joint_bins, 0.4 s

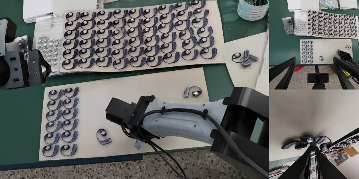R joints 61 111 68 -43 32 -66, 247 16 31, 49 -20 -85, 73 62 28, 14. L joints 13 76 97 -84 7 11, 271 292 311, 47 -2 -88, -1 -100 2, 98. Camera 7 -22 732, 41 16 -90, -4 -98 -20

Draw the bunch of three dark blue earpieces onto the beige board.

123 131 134 123 132 109 25 128 128 128 128 128 128 255
